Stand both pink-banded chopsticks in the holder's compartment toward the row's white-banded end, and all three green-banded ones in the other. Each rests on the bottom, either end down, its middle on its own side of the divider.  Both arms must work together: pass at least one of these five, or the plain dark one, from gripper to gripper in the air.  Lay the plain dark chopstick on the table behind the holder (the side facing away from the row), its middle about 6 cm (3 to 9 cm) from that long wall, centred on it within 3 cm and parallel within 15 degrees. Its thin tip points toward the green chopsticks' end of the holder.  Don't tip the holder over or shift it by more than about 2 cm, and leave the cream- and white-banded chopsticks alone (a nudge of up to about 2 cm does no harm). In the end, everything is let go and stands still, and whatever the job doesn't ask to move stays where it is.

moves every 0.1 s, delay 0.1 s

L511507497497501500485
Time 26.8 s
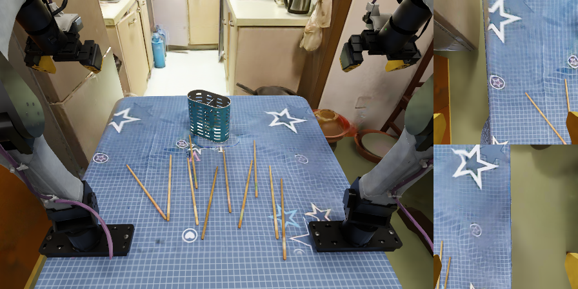C541 R592570403501588547600499501093 L414570401499589545600500502093

L523514493495502500485
L533521490493502501481
L536522487493501501488
L534519486494499502493
L520510490498497502500
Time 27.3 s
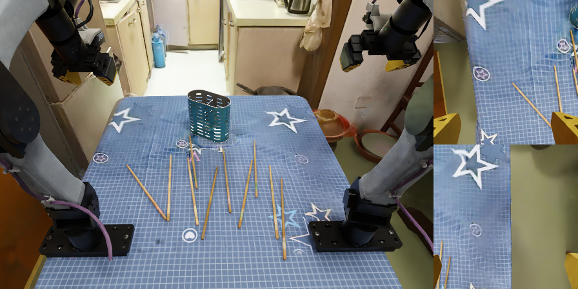C541 R592570403501588547600499501093 L425578398503593535600499495068

L519511491498496502491
L522513491499496502491
L531517488497498502495
L521512491499497502500
L520512492499496502492
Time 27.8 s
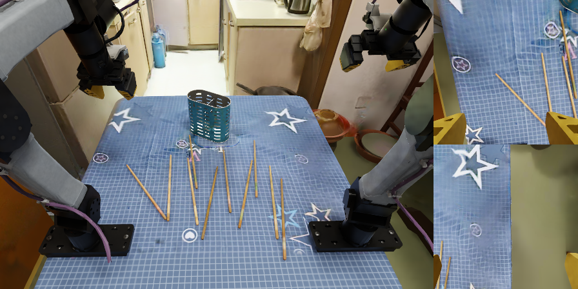C541 R592570403501588547600499501093 L438586394503596528600499492060

L522514492499496502492
L530519490498497502500
L520514493499497501500
L520516494498496502492
L523519494498496502492
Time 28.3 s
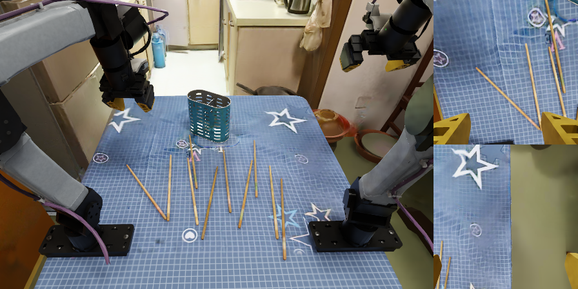C541 R592570403501588547600499501093 L448592390503597525600499491051

L531525491496498503500
L521520494497497503500
L521520496497496502493
L523521495498497502493
L530526492496498503500
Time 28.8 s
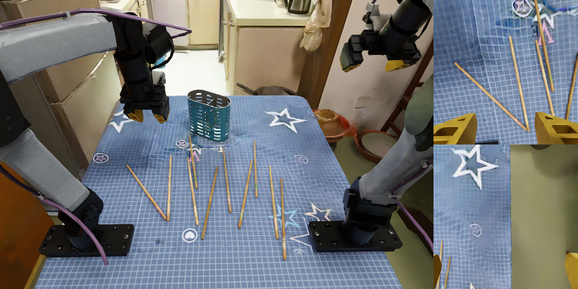C541 R592570403501588547600499501093 L459599388503598520600499491040

L522521494497498503500
L521520495497497503492
L523522493497498502492
L530527490496499503495
L521522492497499503500
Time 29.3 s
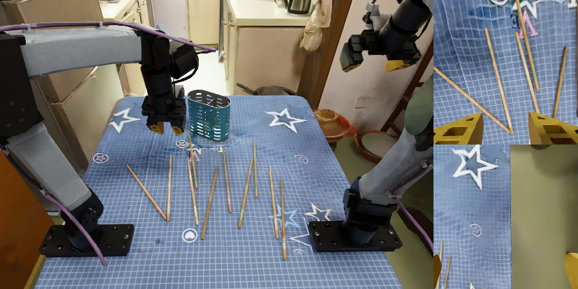C541 R592570403501588547600499501093 L471607385502599515599500490031

L522522492496498502495
L523523491496498502495
L530529488494500502500
L523523490495500502500
L524523490494500501500
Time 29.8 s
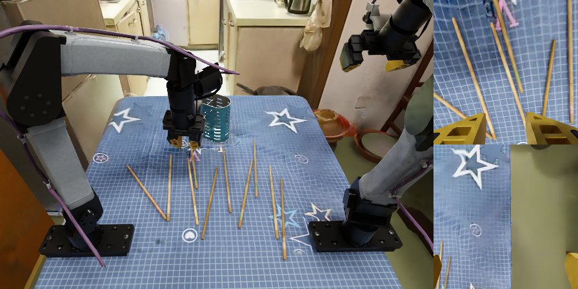C541 R592570403501588547600499501093 L481617382500599511599502488027

L526523490494500500500
L530527488493500500500
L526520490494500500500
L523516493495500499500
L520512495496500498500
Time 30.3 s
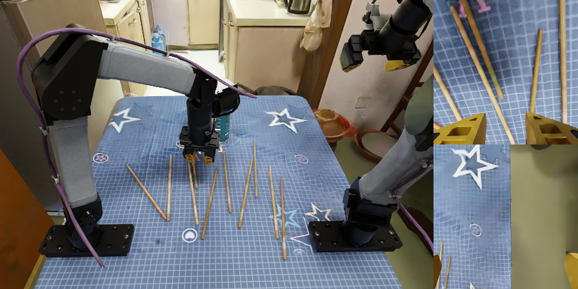C541 R592570403501588547600499501093 L489627379498600504599503487027

L517514495496500499500
L514514494496500500500
L513511494496500500500
L511509494497501500500
L510507494497501500500
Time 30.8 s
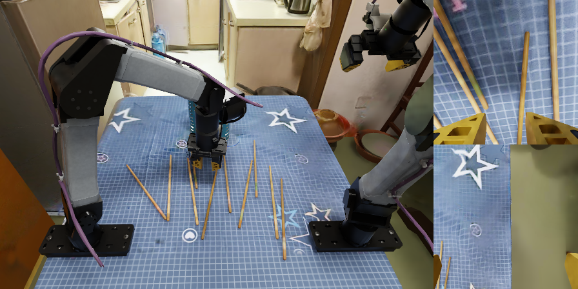C541 R592570403501588547600499501093 L493633379498600502599502487027

L510507494497501500500
L509507494496500500500
L509508494496500501500
L507505495497500501500
L506502495
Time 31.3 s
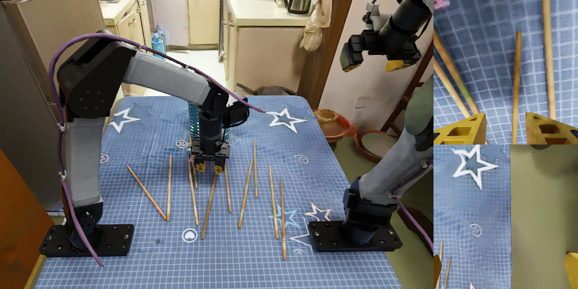C541 R592570403501588547600499501093 L495636378499600500599501487027

L505500495
L504499495
L504499495
L503499495
L503500495
L503500495
L503500495
L503500495
L503500495
L502500495
L499500495
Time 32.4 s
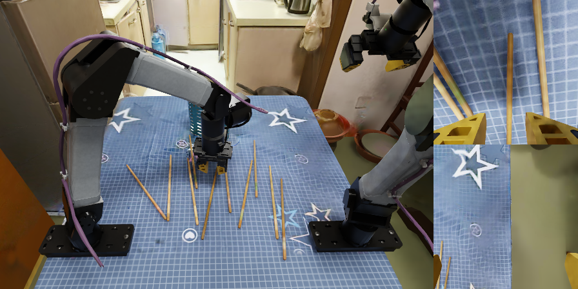C541 R592570403501588547600499501093 L497636378500600500599500486027

L497500496
L496500496
L496500497
L496500497
L496500497
L495500497
L495500496
L496500497
L496500497
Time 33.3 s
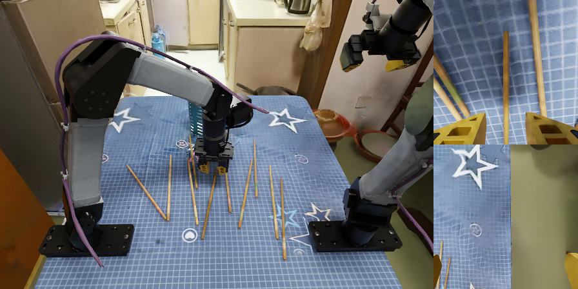C541 R592570403501588547600499501093 L498636378500600500599500486027

L496500497
L496501497
L496500497
L497503496
L497506494
L497508493498501502500
L497510493498501502500
L497512493498501502500
L496512494
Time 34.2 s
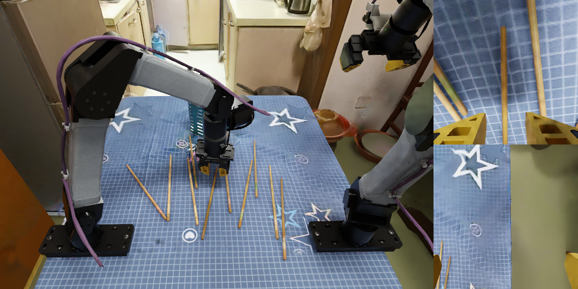C541 R592570403501588547600499501093 L498637377499600499599501486027

L496513495
L495515496
L495516496
L495517496
L495516497
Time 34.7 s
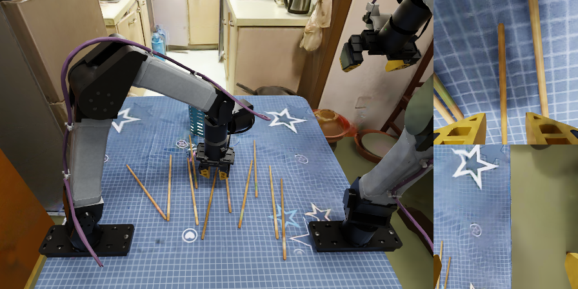C541 R592570403501588547600499501093 L498639376499600498599501485027

L496516497
L496516497
L496514497
L495514497
L495514497
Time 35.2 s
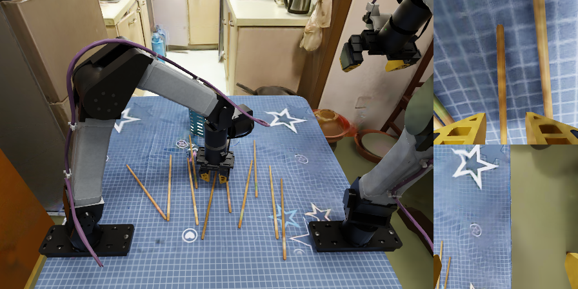C541 R592570403501588547600499501093 L498643376499600498599501485027

L495516496
L495517496
L495517497
L495516497
L500500500500500500500
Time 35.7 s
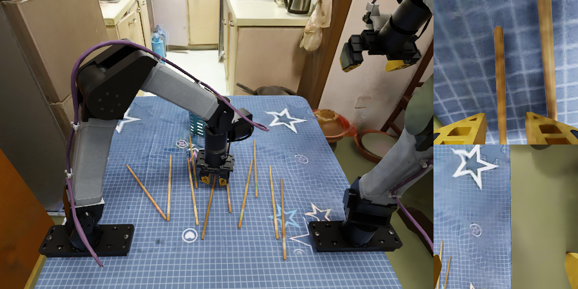C541 R592570403501588547600499501093 L498646376499600498599501485027

L500500500
L500500500
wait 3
L500500500500500500474
L500501500500500500474
R488503495500499503487 L500501500500500500490
R475506490500498506487 L500502500
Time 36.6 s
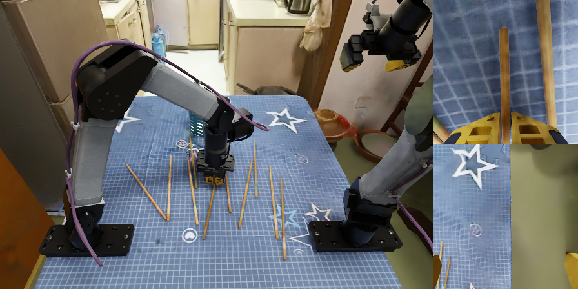C541 R592570403501588547600499501091 L499645376499600498599501485004

R463509485500498508484 L500502500
R456506481502499509490 L500502500
R455503481503500509494 L500503500
R469500487503502507500 L500503500
R471502489502503507493 L500501500
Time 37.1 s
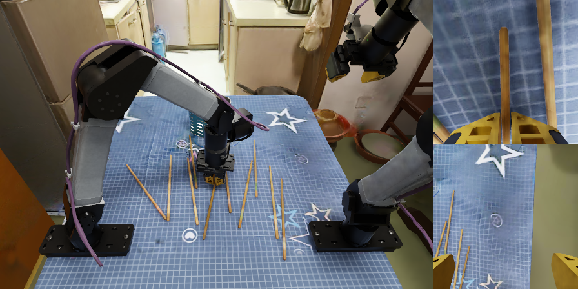C541 R578574397491589545600506507072 L499646376499600498599501485004

R469505489502504506493 L500499500
R461508485502503507500 L500497500
R473503488503504505500 L500497500
R476502490503506505493 L500488500
R473503490503506505493 L499479500
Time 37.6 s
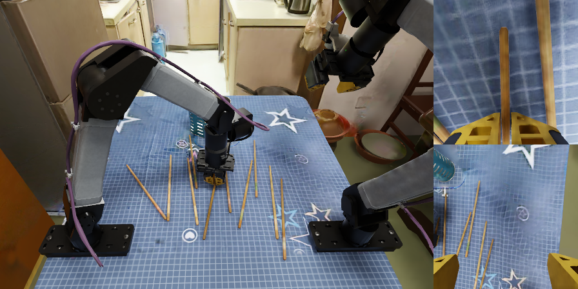C541 R564577392484589544599513510064 L499645376499600498599501485004

R464507487502504505500 L497471499
R475504490502505505500 L495474497
R478503492503507505493 L490465502500498497497
R475504492503507505493 L488455508500497494497
R466506488503505505500 L487445514501496491497
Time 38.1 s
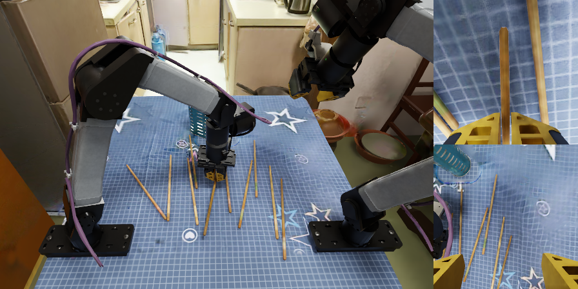C541 R552581387481588543598516511055 L499640376499600497599501485004

R475503492503505505500 L489453514501496492497
R476504494503507505493 L486457517501496492497
R473506495503507505493 L483461518499497492497
R465509491503505505500 L480458523499496491497
R473508495502505504500 L484462519501497491497
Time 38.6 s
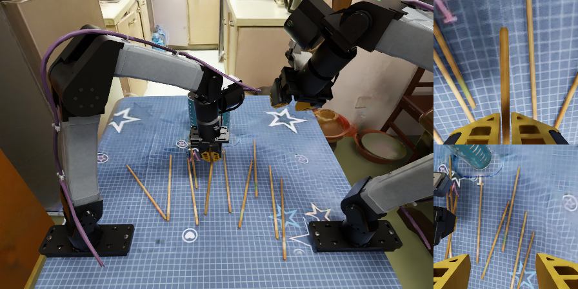C541 R539584381476587543597521513047 L496627384508600498599491494004

R473509497502507504493 L485462520501498490497
R470509497502506505493 L484463522501498489497
R463512493502504505500 L484461527501498488497
R472510496501505504500 L485466523502498490497
R471510497502505505500 L486466522502498489497
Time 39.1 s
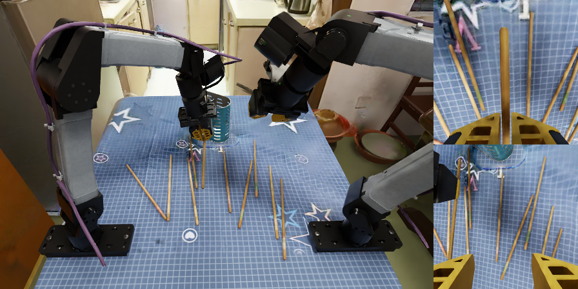C541 R526588376471586543596525514040 L490617395519598499598481502004

R469510496502505505500 L485466524501498487497
R462513493502504506500 L485463529502497485497
R470511496502504504500 L486469525502497488497
R470511498502504505500 L491478515502498488497
R468512498502504506500 L495486509501497487497
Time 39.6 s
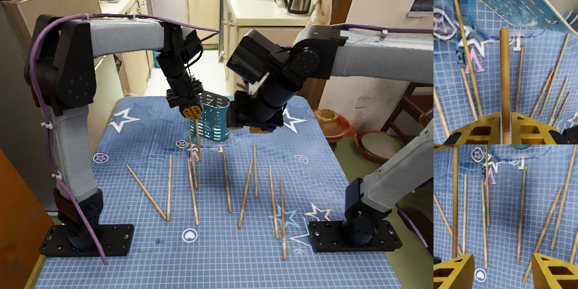C541 R513592373467585542595530513040 L485608407532595503594468510004

R463515496502503507500 L497488508501496485497
R470513496502502505500 L496490508501496486497
R475512500502503505500 L497492507503497489497
R479510503502503505500 L500492506505499492497
R481512503502503505500 L500494505505500494497
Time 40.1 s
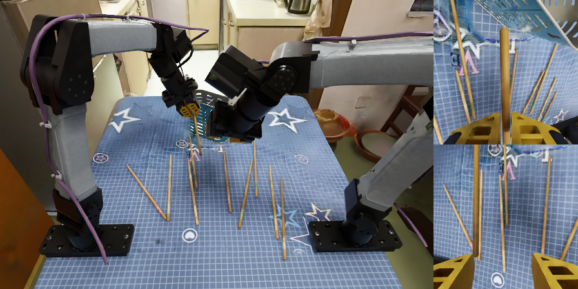C541 R502597371462582542593535513040 L484609409541591501590460516004

R483512502502502504500 L499494505505500495497
R485510502502501503500 L497494505504500495497
R487507502502501503500 L496495505504500496497
R488507502502501502500 L496496504504500496497
R490508501 L497497504504500496497
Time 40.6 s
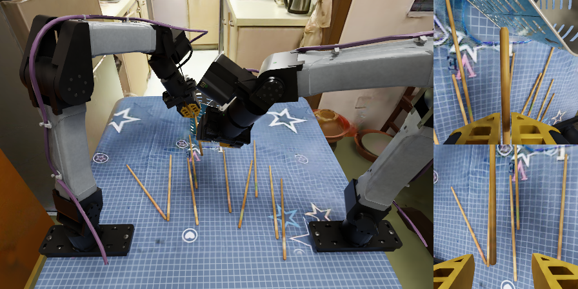C541 R496600371459581543591539513040 L484609410543590502589458516004

R490509500501501501500 L497498503504500497497
R491509500 L497497504504501497497
R494507500 L497496504504501497497
R496506500 L497496503503500497497
R498505499 L497496503503500497497
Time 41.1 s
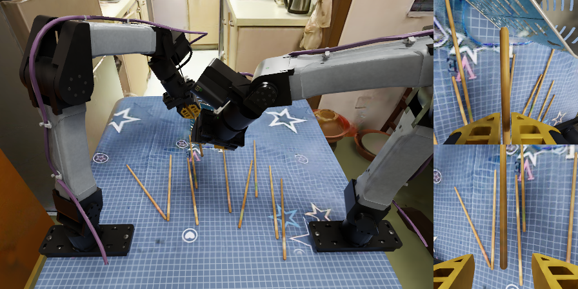C541 R493602371458580543590541514040 L484610410543590502589457515004

R499505499 L496496503503501497497
R500505499 L496496503503501497497
R500505499 L497496503503501497497
R500506500 L497496502503501497497
R500505500 L497496502503501497497
R500505500 L497496502503501497497
R500505500 L497496502503501497497
R500505500 L497496502503501497497
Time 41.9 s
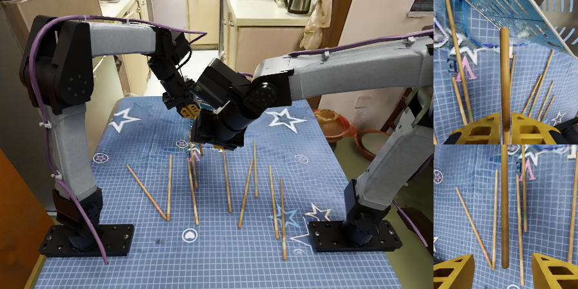C541 R493602371457580543590541514040 L484610410543590502589457516004

R500505500 L498496502503501498497
R500505500 L499493501504501498497
R500503500 L501493501503501498497
L500493500503500498497
L500493500
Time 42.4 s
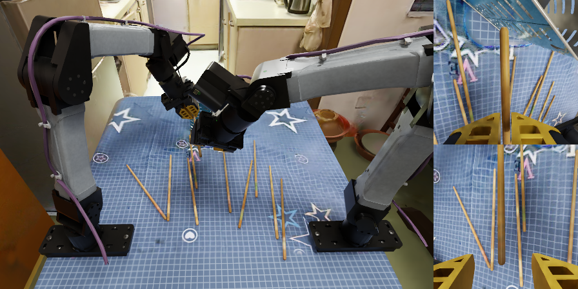C541 R493603371458580543591540513040 L483611411545590503588456515004

L500494500
L500493500
L500493500
L500494500
L500494500
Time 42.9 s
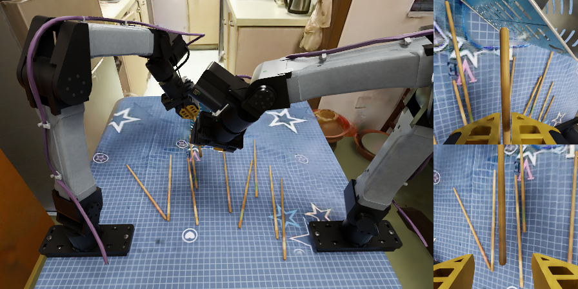C541 R493603371458580544591540513040 L483611411545589503588455515004

L500494500
L500494500
L500494500
L500494500
L500496500
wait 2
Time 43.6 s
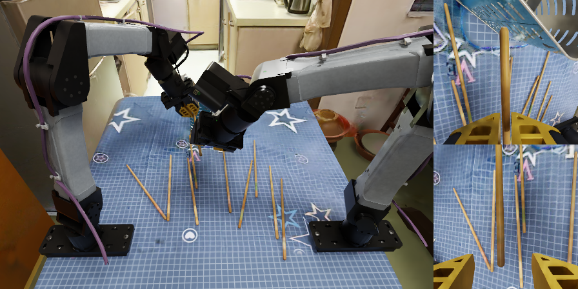C541 R493603371458580544591540513040 L484609411546589505588454514004

hold
R495509503500500501490
R489518507500500501490
R485525510500500500494
R482526512
R485516511
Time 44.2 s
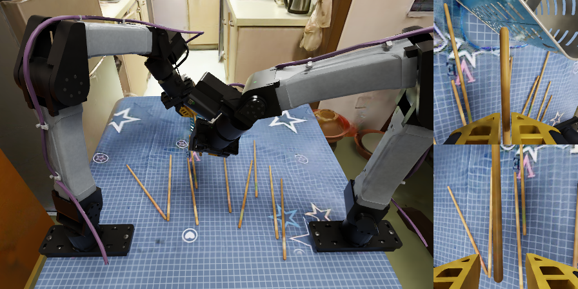C541 R490610372460580544591539513031 L484609411546589505588454514004

R489507509501500503500
R494500507501499503470
R497498505500499502470
R499499504500499501488
R499499504
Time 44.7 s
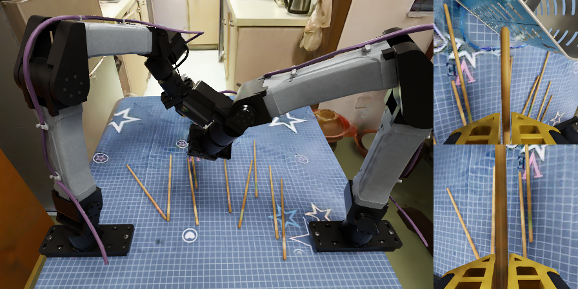C541 R487613374458580544591540513005 L484609411546589505588454513004

R499499504
R499499504
R499499504 L500500499499500500523
R499499504 L500500499499500501523
R499499502 L500500499499500501517
hold
R499501496
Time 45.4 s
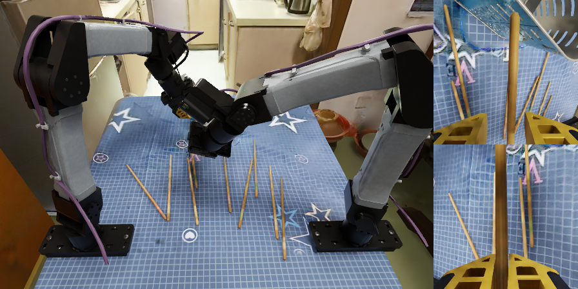C541 R487613376458579545590542512005 L484609411546589505588454514025

R500501496
R500502496 L492488502
R500502496 L485475505
R500501496 L483470507
R500501496 L481466508
R500502497 L480468503498503501500
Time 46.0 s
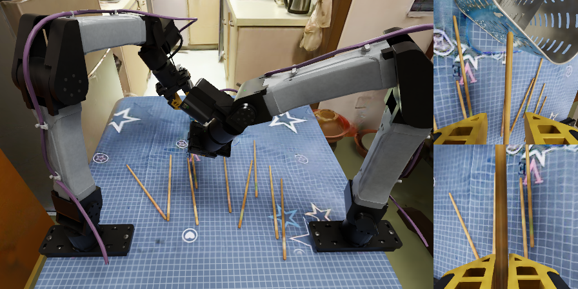C541 R486613376458579545590542512005 L480602414546588508587453515025

R500502497 L482474500497504501500
R507491498 L489488498496504502500
R514480500 L495504494494504502500
R521474509501492496496 L499511494494504502500
R526468517503485494496 L501512497495503502500
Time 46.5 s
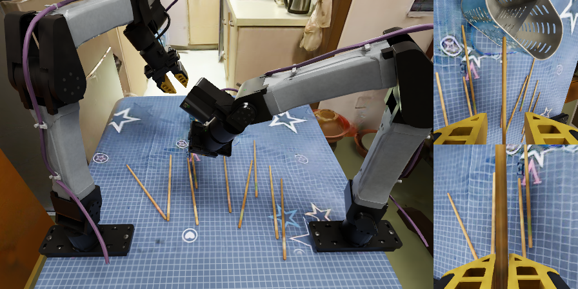C541 R488613376459579545591540513005 L474591415547588510587452514025

R527465525505479493496 L500512499497502504500
R525466527505476492496 L499513500499501507500
R517471517504478494496 L498513500500501508500
R516474516504477494496 L498521499502499512506
R517475518504477494496 L500528497504498515506
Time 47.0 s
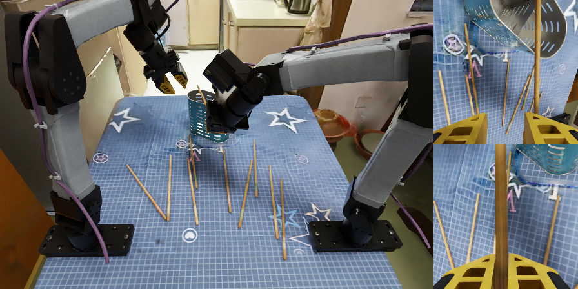C541 R498607390460581542591530528005 L474592415545589509588454514026

R517474520504477495496 L501530496506497516500
R519475526504478495496 L501527499510496516500
R517481525504478495496 L501526503513495515500
R516486526503477494496 L502529504514495516500
R509492514501481495496 L501521507512496512500
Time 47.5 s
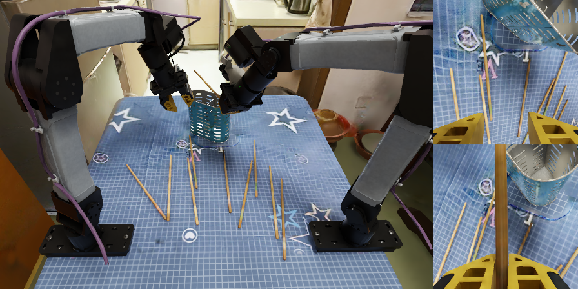C541 R506600404457582539585522547005 L476604410530595511594469514030

R509494514500481495496 L501523508512495512506
R510493516501480495496 L502526508513494513506
R513491525501479495496 L503533504513495515500
R511492518501484496496 L503524505511496511500
R510494516501483496496 L501524508512495511500
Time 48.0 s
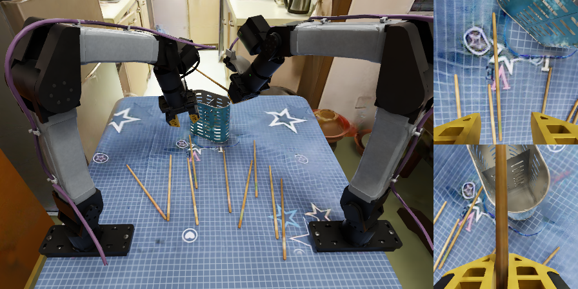C541 R513600417458584535578514561005 L478616407516597519597481514036

R510495516500481495496 L501527509513494513500
R512494525501480495496 L502535505513494515500
R517497530501480494496 L503540504513495516500
R517501526501478494496 L500543507512494516500
R512501519500478495496 L497542508511494515500
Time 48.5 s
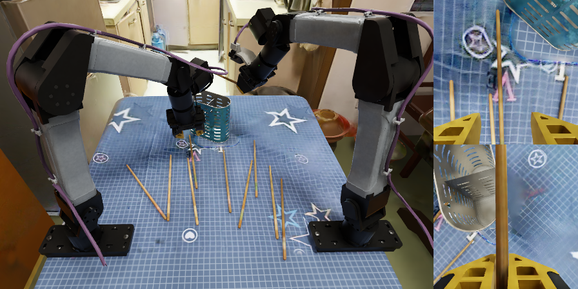C541 R520600431459586532567505574005 L480625405504596529598491516036

R506500507499482497496 L496530509509495512500
R504500503498486499496 L496517510508496509500
R503500501498490500496 L496509509507497507500
R502499504497492501496 L496509507505498506500
R502500504497494502496 L496510504503499507500
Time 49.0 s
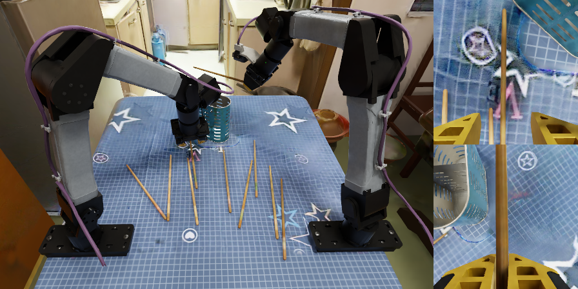C541 R525602439460587528556499583005 L480632407497594535598496519036

R502500503497495502496 L495510503503499507500
R500499500497495502496 L495510502502499507500
R498497500497495502496 L495510502502499507500
R498497500497495503496 L495511502502499507500
R499498499496496503496 L495510502502499507500
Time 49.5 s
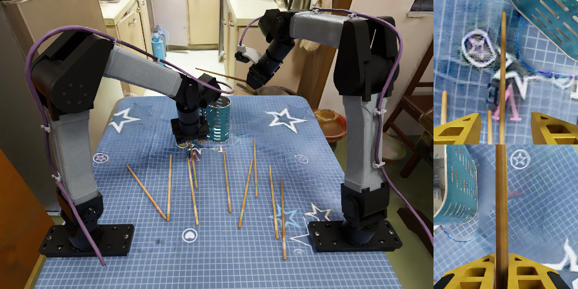C541 R527604444461588528553497584005 L480632407497593536598496520036

R499498498496496503496 L495510502502500507500
R497497496496496503496 L495510502502500507500
R495496493496497503496 L495511502502500507500
R495495492496497503496 L495511502502500507500
R495495492496497503496 L495511502502500507500
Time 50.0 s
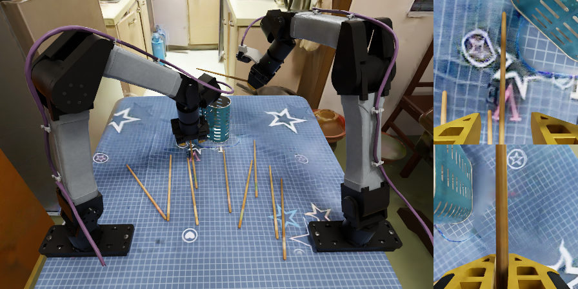C541 R528605446460588527552497585005 L480632407497593536598495520036

R494495492496497503496 L495511502502500507500
R495495492496498503496 L495511502502500507500
R495495492496498503496 L495510501502500506500
R494496492496498503496 L496506500501500505500
R495496492496498503496 L497502501
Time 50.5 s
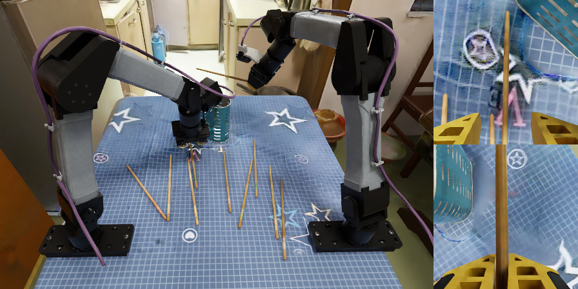C541 R528605446461588527552497585005 L479634407493593537598499520036

R495496492496498503496
R494496492496498503496
R494496492496498503496
R495495492496498503496
R495496492496498503496
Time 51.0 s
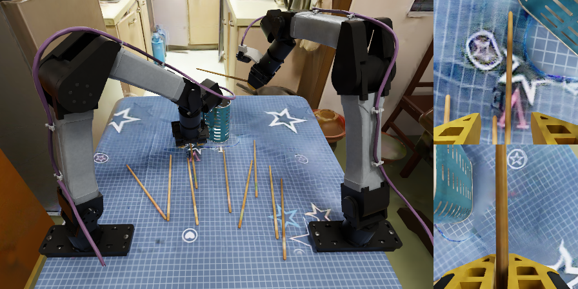C541 R528605446461588527552497585005 L479635407492592537598501520036

R495496492496498503496
R494496492496498503496
R494496492496498503496 L501498500
R495495492496498503496 L501498500
R495496492496498503496 L501498500
R494496492496498503496
R494495492496498503496
R495495492496498503496
R495496492496498503496
R494496492496498503496 L501498501
R494496492496498503496 L501498501
R494495492496498503496 L501499501
R494496492496498503496
